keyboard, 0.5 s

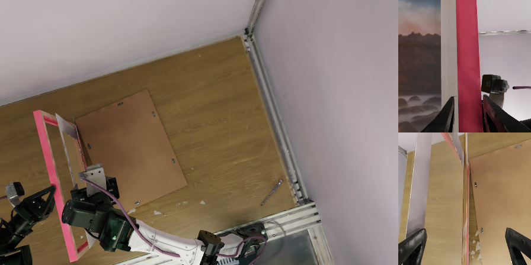R -316 949 -72, -46 75 47, 88 38 27, 70. L -409 909 -89, 66 6 75, 6 -100 3, 21. Camera 1233, 0 100 8, 100 0 0

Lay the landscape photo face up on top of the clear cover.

L> x21
